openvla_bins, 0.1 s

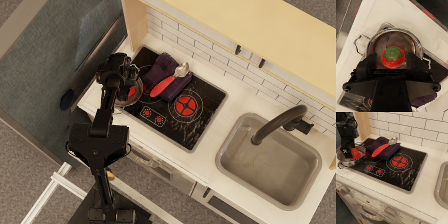R -114 -62 1158, -1 31 95, -2 -95 31, 49. Camera 1136, 0 -29 -96

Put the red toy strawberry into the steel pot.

128 125 120 129 128 128 255
